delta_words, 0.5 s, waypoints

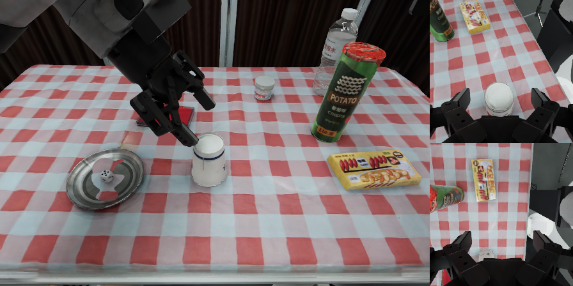R 227 74 235, 2 100 -5, 3 -5 -100, 85. L -17 245 284, 61 77 -18, -27 -1 -96, 85. Camera 377, 1 72 69, 100 -2 0

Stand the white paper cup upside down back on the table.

L right 1 away 1 tipaway 0
